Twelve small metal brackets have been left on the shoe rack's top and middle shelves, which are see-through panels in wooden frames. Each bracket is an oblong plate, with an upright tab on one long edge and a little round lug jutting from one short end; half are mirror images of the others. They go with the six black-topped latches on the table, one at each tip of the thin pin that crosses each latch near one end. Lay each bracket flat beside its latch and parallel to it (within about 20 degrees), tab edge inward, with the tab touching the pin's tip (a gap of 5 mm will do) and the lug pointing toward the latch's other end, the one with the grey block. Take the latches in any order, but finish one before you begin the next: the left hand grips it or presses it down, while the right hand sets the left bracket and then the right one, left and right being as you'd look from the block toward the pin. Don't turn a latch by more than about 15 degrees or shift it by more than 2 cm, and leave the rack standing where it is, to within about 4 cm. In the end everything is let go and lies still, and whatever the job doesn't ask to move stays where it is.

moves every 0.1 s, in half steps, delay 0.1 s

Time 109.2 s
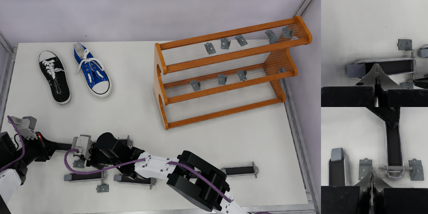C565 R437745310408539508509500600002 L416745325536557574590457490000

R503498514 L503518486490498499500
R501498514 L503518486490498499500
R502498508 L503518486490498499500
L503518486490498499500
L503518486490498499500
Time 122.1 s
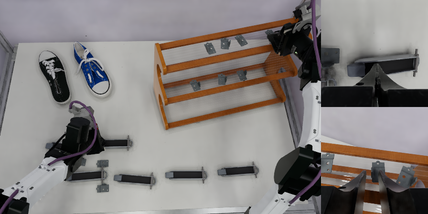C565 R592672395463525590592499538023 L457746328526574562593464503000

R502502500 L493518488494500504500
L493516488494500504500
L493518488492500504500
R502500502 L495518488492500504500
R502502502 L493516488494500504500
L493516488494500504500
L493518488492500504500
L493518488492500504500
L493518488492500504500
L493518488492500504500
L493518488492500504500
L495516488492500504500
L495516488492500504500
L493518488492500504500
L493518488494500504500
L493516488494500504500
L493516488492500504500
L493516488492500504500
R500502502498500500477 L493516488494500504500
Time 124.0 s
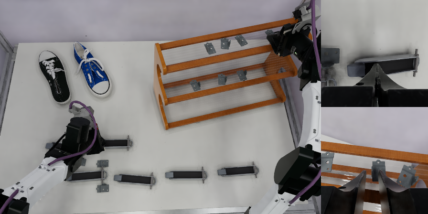C565 R592673395463525589592499538023 L457746328526574562593464503000

R500502502498500502477 L495518488494500504500
R500502502498500502485 L493518488492500504500
L493518488492500504500
L493516488494500504500
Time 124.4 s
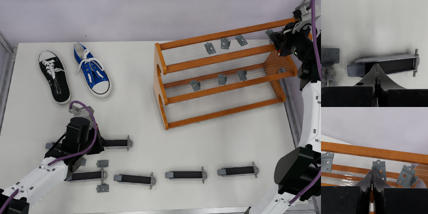C565 R592673395463525589592499538002 L457746328526574562593464503000

L493516488494500504500
R500492502 L493518488492500504500
R500482500 L493518488492500504500
R500468500 L493516488492500504500
R498456496 L495516488494500504500
R502446494 L495516488492500504500
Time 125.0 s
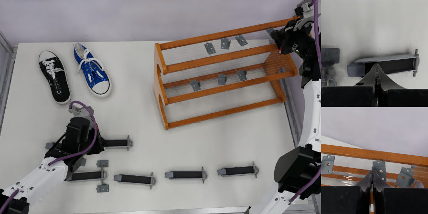C565 R592670396463525589592500538002 L457746328526574562593464503000

R507444490 L493518488492500504500
R507458490 L493518488492500504500
R503474488494500502499 L493516488494500504500
R501498488492500502499 L493516488494500504500
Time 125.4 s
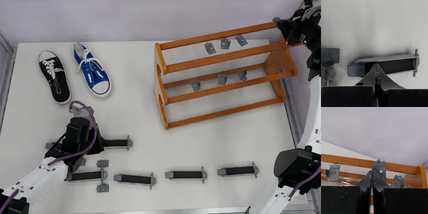C565 R592659396463523590592498538002 L457746328526574562593464503000

R500510492492500502499 L493516488492500504500
R500512496494500502499 L493518488492500504500
R500508498 L493518488492500504500
L493518488492500504500
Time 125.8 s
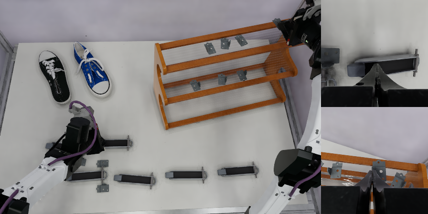C565 R592659394463525590593500538002 L457746328526574562593464503000

L493516488494500504500
L495516488494500504500
L495518488492500504500
L493518488492500504500
L493518488492500504500
L493516488494500504500
L493516488494500504500
L493518488492500504500
R483500487500494500499 L493518488492500504500
R463498476500488498499 L493516488492500504500
R440498457500482498499 L495516488494500504500
R425478436504478496499 L493518488492500504500
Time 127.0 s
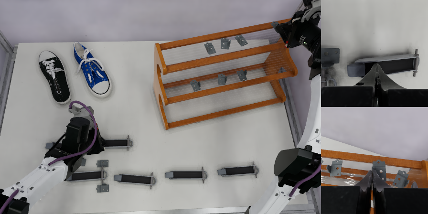C565 R592663394462528588592503539002 L457746328526574562593464503000

R423458436510480495499 L493518488492500504500
R416444431516476495499 L493518488492500504500
R416450431516476495499 L495518488492500504500
R414470429512476495499 L495516488494500504500
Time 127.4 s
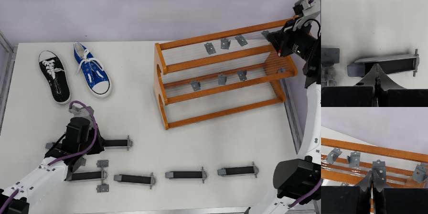C565 R583663385456529585589504545002 L457746328526574562593464503000

R433476448510480497499 L493516488492500504500
R431478448512480497499 L493518488492500504500
R429480446512480497499 L493518488494500504500
R420490434510478497499 L493518488492500504500
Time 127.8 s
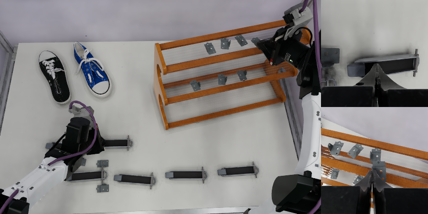C565 R574662377449529581585504552002 L457746328526574562593464503000

R429480446512480497499 L493516488492500504500
R429476446516480497499 L495516488494500504500
R431484448516480497499 L493516488494500504500
R419498439512478497499 L493516488492500504500
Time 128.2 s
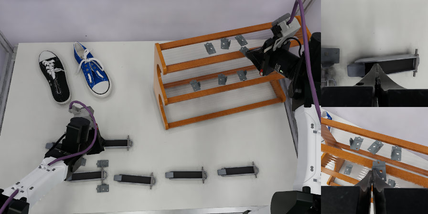C565 R565663369444529577581503558002 L457746328526574562593464503000

R433494452512480497499 L493518488492500504500
R432492454514480497499 L495518488492500504500
R432498454514480499499 L493516488494500504500
R421512448512476499499 L493516488494500504500
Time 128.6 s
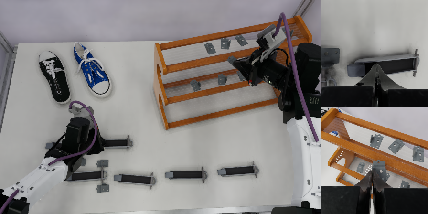C565 R556665362438528573577503564002 L457746328526574562593464503000

R434504458512480499499 L493518488492500504500
R434504462514480499499 L493518488492500504500
R432508462514480499499 L493516488492500504500
R420520456512478499499 L495518488492500504500
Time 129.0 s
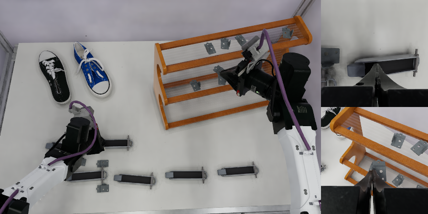C565 R546670356431528567571503571002 L457746328526574562593464503000

R436510464512482499499 L495516488494500504500
R440510471514484499499 L493518488492500504500
R439516475514486501499 L493518488492500504500
R428528468512484501499 L493516488494500504500
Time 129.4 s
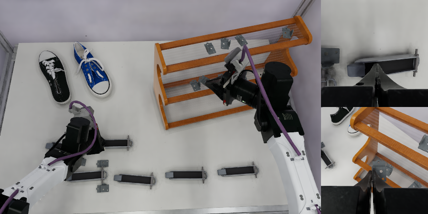C565 R536675350425527560563502578002 L457746328526574562593464503000

R443520477512488501499 L493518488494500504500
R445516481512490501499 L493518488492500504500
R445518483514490501499 L493518488492500504500
R429528476512488501499 L493518488492500504500
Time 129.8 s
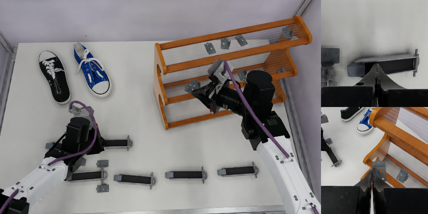C565 R527681346420527554556501583002 L457746328526574562593464503000

R443520481510490503499 L493518488492500504500
R445520483510492503499 L493518488492500504500
R445524487510492503499 L493516488492500504500
R431540482508488502499 L493518488492500504500
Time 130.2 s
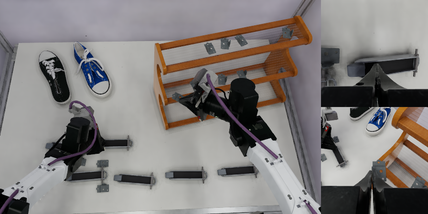C565 R518687342417526548550500587002 L457746328526574562593464503000

R445536487506490502499 L495516488494500504500
R445540489506492502499 L495516488494500504500
R445542489506492502499 L493516488492500504500
R429548482508488504499 L493518488492500504500
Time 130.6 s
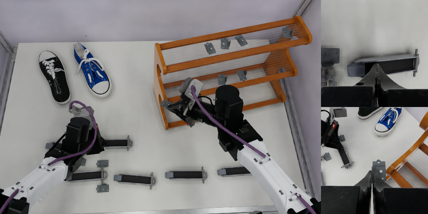C565 R510693339413526543544499590002 L457746328526574562593464503000

R443538487506490504499 L493516488494500504500
R445540489506490504499 L493516488494500504500
R444538491508488504499 L493518488492500504500
R431546486508484504499 L493516488492500504500
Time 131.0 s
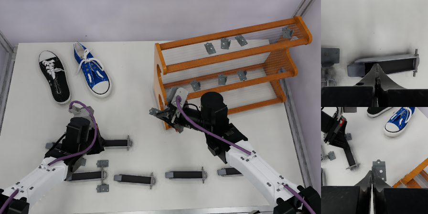C565 R501701336410526536537499593002 L457746328526574562593464503000

R445540485506486502499 L493518488492500504500
R447546489504486502499 L495518488492500504500
R448546493506484504499 L493516488492500504500
R438556493506480504499 L493516488494500504500
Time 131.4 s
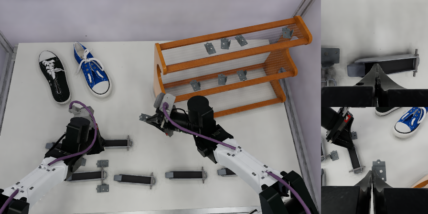C565 R494709334408526530531500595002 L457746328526574562593464503000

R449546489504482502499 L493516488494500504500
R452544493506480504499 L493516488492500504500
R454536501510480507499 L493518488492500504500
R450540507510480507499 L495518488492500504500
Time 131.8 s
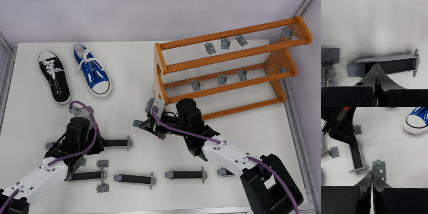C565 R488721334407529523525503597002 L457746328526574562593464503000

R456530506510482507499 L493518488492500504500
R464516506510484507499 L493516488492500504500
R469502508514486509499 L493516488494500504500
R471502510514488509499 L493518488492500504500
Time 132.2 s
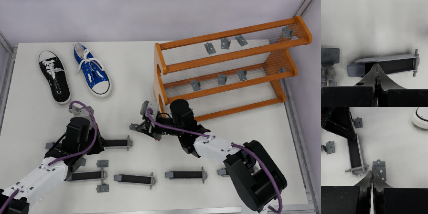C565 R485731335406530518520505598002 L457746328526574562593464503000

R475508509512490507499 L493516488492500504500
R480508507510490507499 L493516488492500504500
R482496507510492507499 L493518488492500504500
R482492507510492507499 L493516488494500504500
